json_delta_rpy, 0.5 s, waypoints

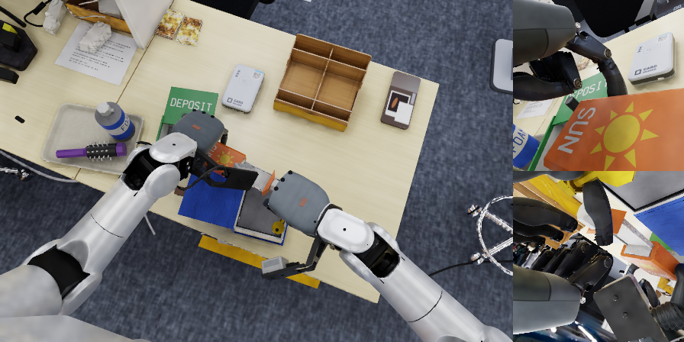R 332 -25 127, 15 10 -98, 24 96 13, 6, tips 22 91 49, 6 129 125, -22 86 78, -43 102 81, -63 119 75. L 422 155 112, -3 3 -100, -98 18 3, 59, tips 20 -57 57, 16 -155 141, -18 -102 59, -38 -117 64, -56 -130 67. Camera 195 -10 851, 28 9 -96, 29 -96 0

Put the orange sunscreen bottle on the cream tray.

{"right": {"position": {"x": 4.0, "y": 34.2, "z": -11.3}, "rotation": {"roll": 0.0, "pitch": 0.1, "yaw": -0.1}, "grip": 0.00}, "left": {"position": {"x": 27.0, "y": 48.0, "z": 15.4}, "rotation": {"roll": -6.9, "pitch": -0.5, "yaw": -15.3}, "grip": 0.13, "thumb": {"thumb_x": 0.0, "thumb_y": 0.1, "thumb_z": -0.4}, "index": {"index_x": 0.0, "index_y": -0.5, "index_z": 0.1}}}
